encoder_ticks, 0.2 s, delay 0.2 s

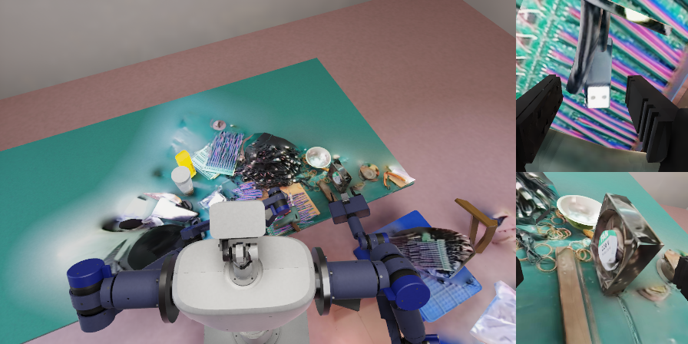R joints -122 68 108 -137 23 33 -10, 443 -414 146, 93 2 -37, 12 -96 25, 82. L joints 36 124 -19 -44 -33 88 -121, 390 -113 33, 5 -3 -100, 77 -64 6, 35. Camera -158 -42 1349, 52 0 -85, -4 -100 -2
661,2822,3274,493,2307,2429,1935,82,2460,3455,1837,1546,1668,3050,667,35

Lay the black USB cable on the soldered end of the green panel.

663,2825,3272,491,2305,2431,1935,82,2445,3444,1883,1548,1619,3031,650,0
